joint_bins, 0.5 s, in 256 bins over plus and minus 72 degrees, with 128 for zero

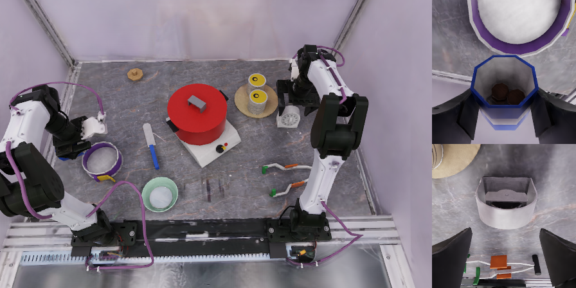R joints -5 120 101 -62 0 -2, 407 -338 96, 16 1 -99, -4 -100 -2, 87. L joints 21 90 70 -69 7 94, 259 417 118, 6 -12 -99, -96 -26 -3, 60. Camera -150 -31 903, 47 -2 -88, -2 -100 1

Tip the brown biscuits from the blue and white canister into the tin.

128 128 128 128 128 128 255 128 128 128 128 128 128 56
